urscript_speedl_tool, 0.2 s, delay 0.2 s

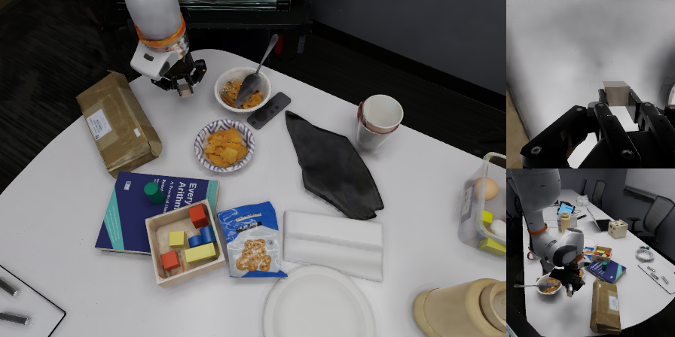R -181 656 562, -1 99 17, 96 -3 26, 27. Camera 732, -1 89 45, 100 1 0

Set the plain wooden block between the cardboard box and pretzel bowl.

speedl(in_tool([0.003, 0.001, 0.048, 0.00, 0.00, 0.00]), a=5)
rq_move(255)
